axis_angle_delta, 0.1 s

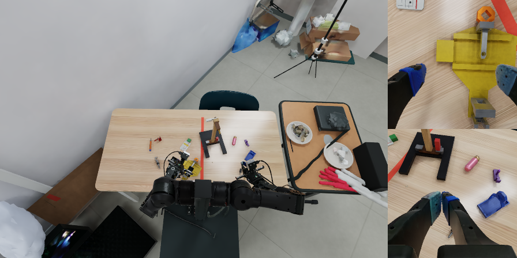R 231 -229 173, 80 37 -47, 42 -91 1, 0. L 241 103 67, 48 -25 -84, -47 -88 0, 77. Camera -160 24 1328, 46 2 -89, 4 -100 0

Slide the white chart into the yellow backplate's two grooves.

right position: 0.0 0.0 0.0; rotation: 0.20 0.95 0.22 0.1
left position: 3.7 0.2 -0.4; rotation: -0.30 -0.64 0.71 1.4; gripper: 7.8
